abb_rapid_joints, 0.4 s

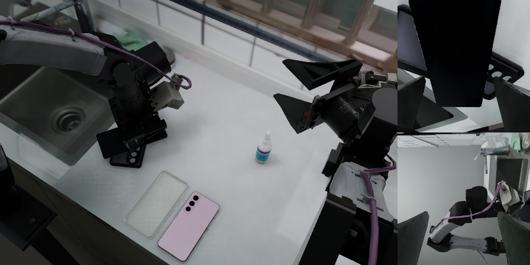R joints 5 102 61 40 -57 90, 423 -114 264, 48 88 0, -1 0 -100, 87. L joints -24 103 66 -46 1 10, 282 187 32, 11 -7 -99, -56 -83 -1, 86. Camera -59 -235 769, 48 31 -82, 55 -84 0
T_ROB_R: MoveAbsJ [4.7,101.8,61.4,40.2,-56.7,90.4], vmax, fine, tool0;
T_ROB_R: g_MoveTo 86.9;
T_ROB_L: MoveAbsJ [-24.1,102.9,66.3,-46.1,1.1,9.8], vmax, fine, tool0;
T_ROB_L: g_MoveTo 86.0;

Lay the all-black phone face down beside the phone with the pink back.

T_ROB_R: g_MoveTo 86.8;
T_ROB_L: MoveAbsJ [-24.0,105.2,66.7,-46.0,0.8,9.9], vmax, fine, tool0;
T_ROB_L: g_MoveTo 87.0;
